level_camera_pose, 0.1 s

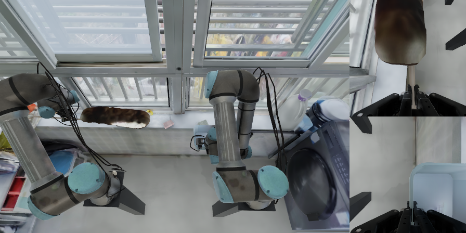R 199 1244 500, 0 99 15, 3 -15 99, 4. L -745 1167 693, 19 98 1, 6 0 -100, 7. Camera 1310, -2 86 52, 100 2 0
R550811375500599515503485599004 L314792423519598501506500400007

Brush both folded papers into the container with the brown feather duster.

R544813375500599514503486599000 L317787421522598502508500400000
